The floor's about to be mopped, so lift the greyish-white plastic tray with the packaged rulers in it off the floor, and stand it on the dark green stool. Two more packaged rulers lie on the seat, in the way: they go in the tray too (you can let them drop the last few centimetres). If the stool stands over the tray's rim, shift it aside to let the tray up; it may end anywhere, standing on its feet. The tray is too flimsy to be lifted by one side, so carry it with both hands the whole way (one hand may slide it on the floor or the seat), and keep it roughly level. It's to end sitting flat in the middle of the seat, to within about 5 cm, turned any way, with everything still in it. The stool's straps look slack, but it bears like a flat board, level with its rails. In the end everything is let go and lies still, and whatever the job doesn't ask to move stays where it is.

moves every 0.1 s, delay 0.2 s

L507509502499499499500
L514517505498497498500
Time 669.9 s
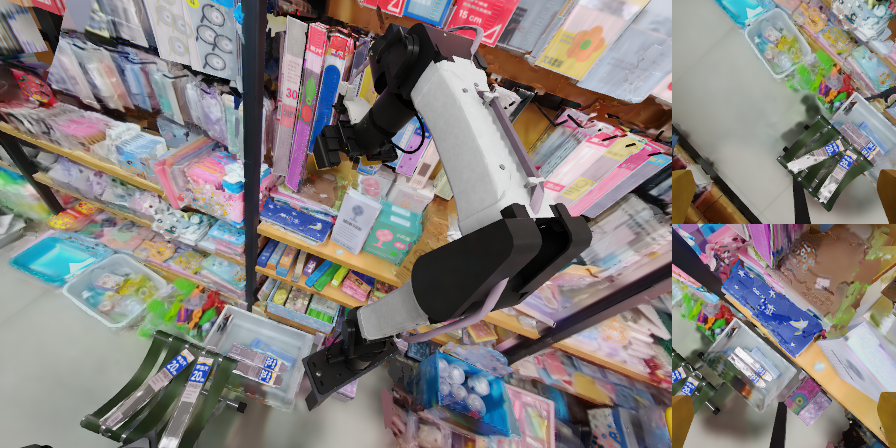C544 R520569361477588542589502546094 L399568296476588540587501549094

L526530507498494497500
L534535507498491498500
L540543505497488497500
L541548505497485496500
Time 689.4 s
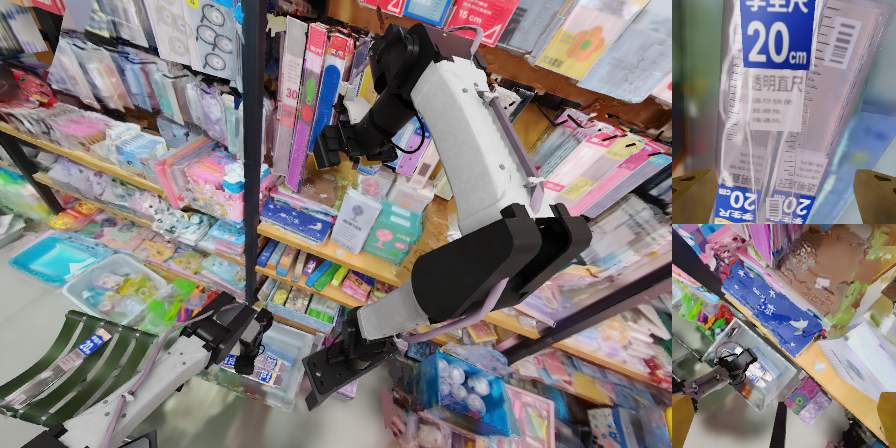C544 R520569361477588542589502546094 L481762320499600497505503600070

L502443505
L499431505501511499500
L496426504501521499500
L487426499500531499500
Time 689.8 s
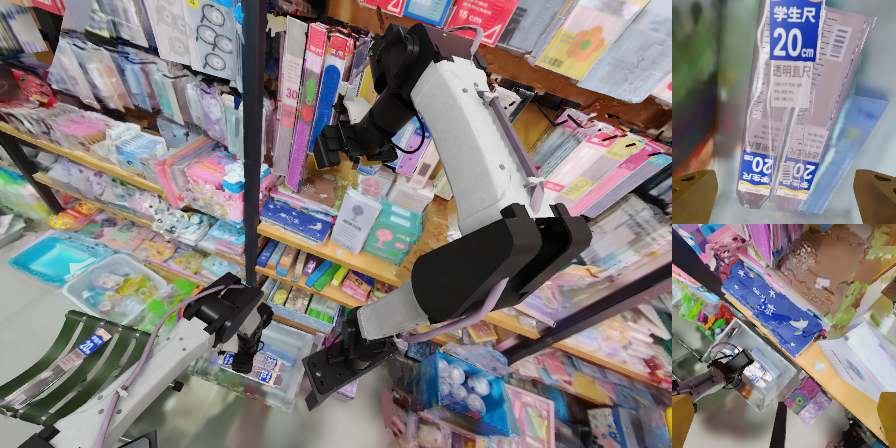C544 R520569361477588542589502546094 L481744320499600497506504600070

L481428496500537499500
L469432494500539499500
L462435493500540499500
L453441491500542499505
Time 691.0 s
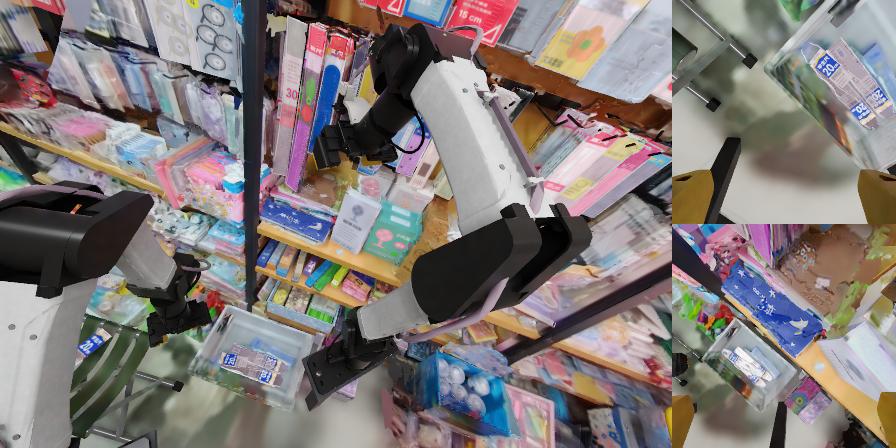C544 R520569361477588542589502546094 L436685311499600499589501545074

L426492478499549499500
L426496478499550499500
L425498484500550499500
L423500489502550500505
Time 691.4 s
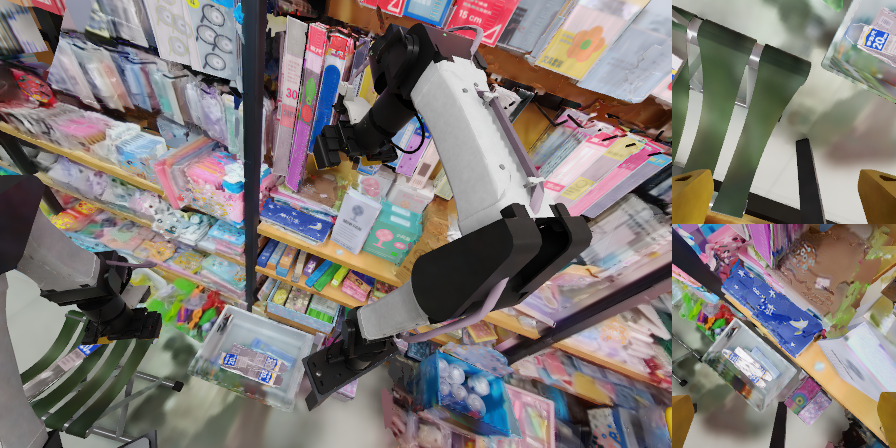C544 R520569361477588542589502546094 L411681302500600497600500508074

L424505486501549500505
L443524484499541498500
L461542483497533497500
L485546486497522495500
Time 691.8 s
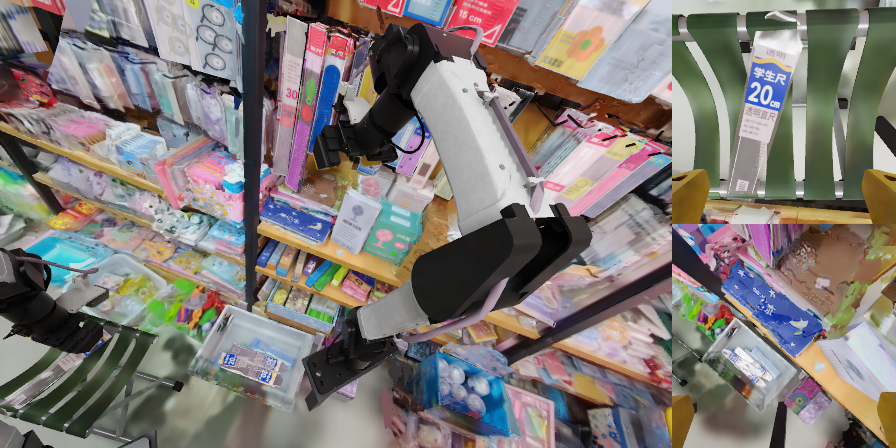C544 R520569361477588542589502546094 L383679300496600501595504469078

L497542491498514496500
L500528495499508497500
L501519497500505497500
L501515497500503497500
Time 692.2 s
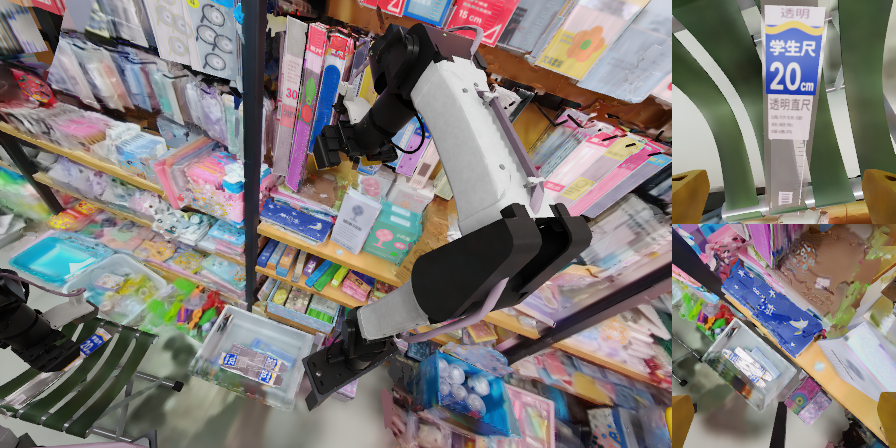C544 R520569361477588542589502546094 L379689298498600499588501453078

L501514496500502497500
L502514496500501497500
L503515495499500497500
L503512496499500497500
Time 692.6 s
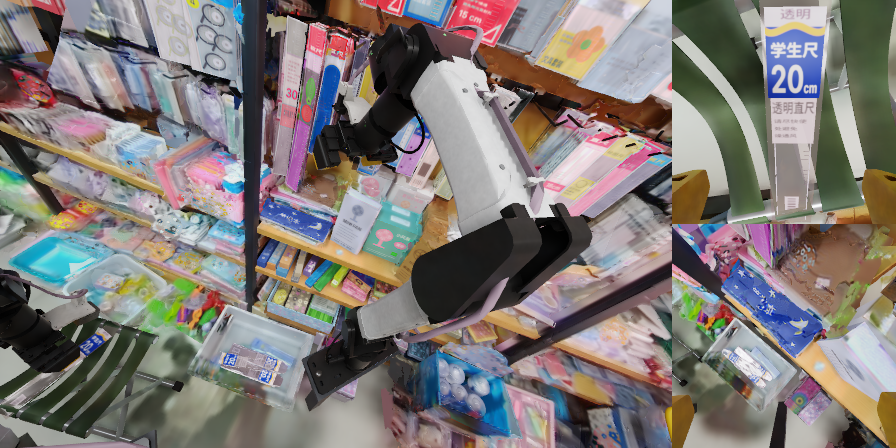C544 R520569361477588542589502546094 L378690298498600499587502451078

L502507498
L501502501
hold
L501500502
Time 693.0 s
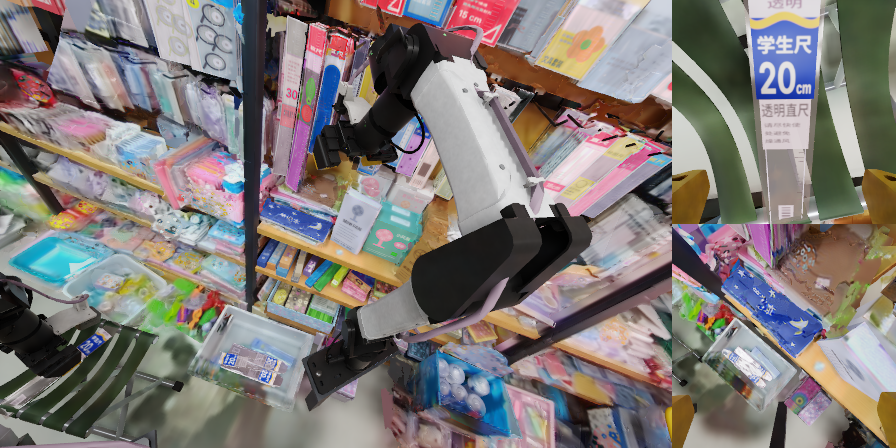C544 R520569361477588542589502546094 L379693296499600497587499451078

L501500502
hold
hold
hold
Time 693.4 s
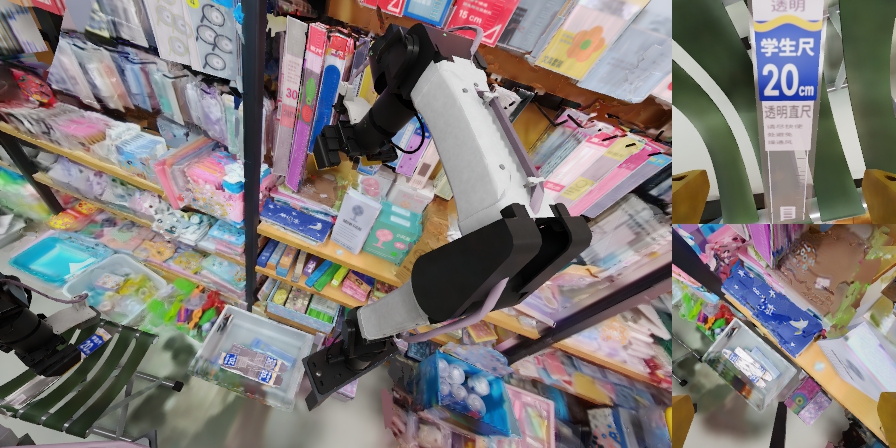C544 R520569361477588542589502546094 L379692297500600498587499451078

hold
L500509497
L498518494
L498524493
L498524494
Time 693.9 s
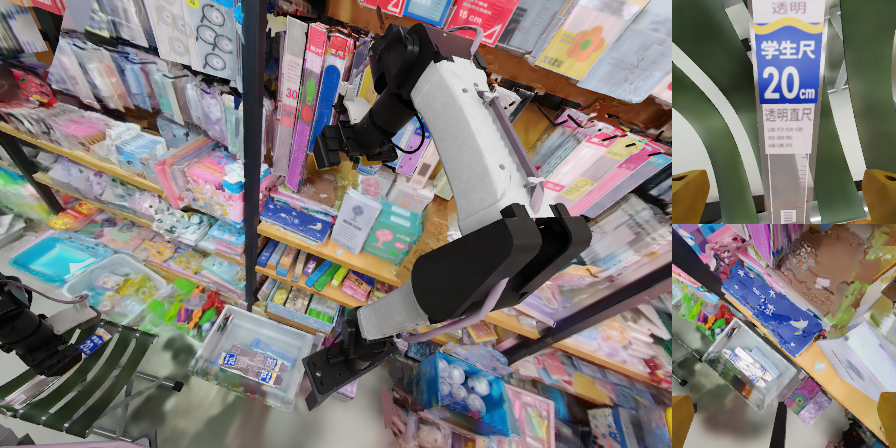C544 R520569361477588542589502546094 L379695297500600499587500451078

L498518497
L498513500
L498509500
L498508500
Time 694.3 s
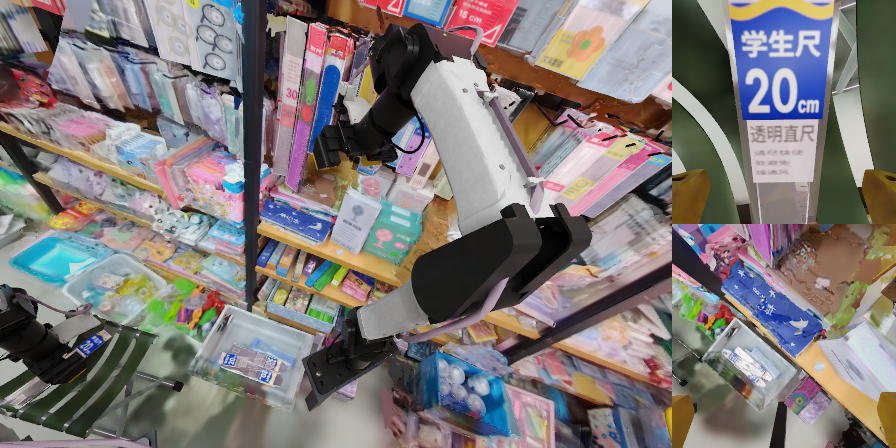C544 R520569361477588542589502546094 L379702295501600498587498451078

L499505500
L499504499
L500503499500501500495
L500503498500501500495
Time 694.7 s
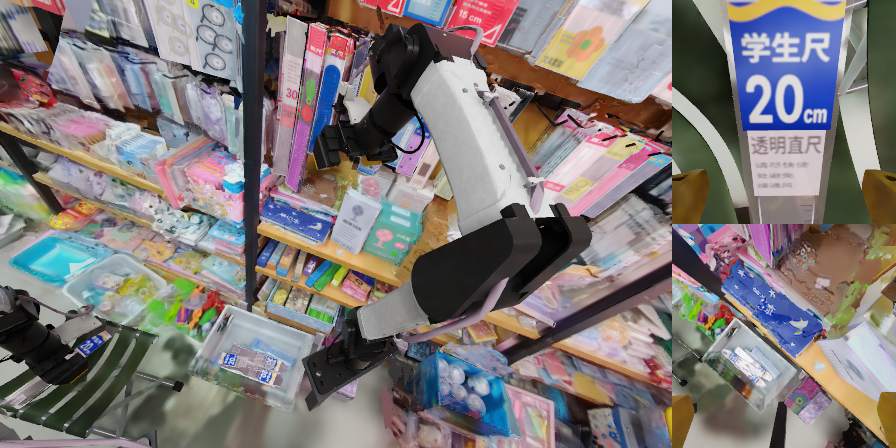C544 R520569361477588542589502546094 L378704296500600498587499451078

L501503498500501499490
L502503497500501499490
L503503497499500499490
L505503496499500499490
